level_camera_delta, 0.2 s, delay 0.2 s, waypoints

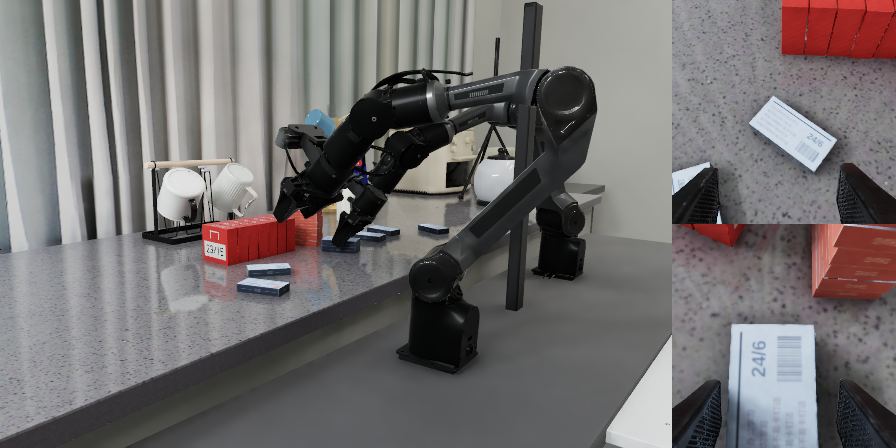R 14 231 1148, -55 81 19, 29 -3 96, 51. L -67 138 906, -58 68 44, 61 0 79, 59. Camera 261, 0 17 98, 100 -1 0

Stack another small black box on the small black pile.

R556450555499512501508 L500499500500501499501
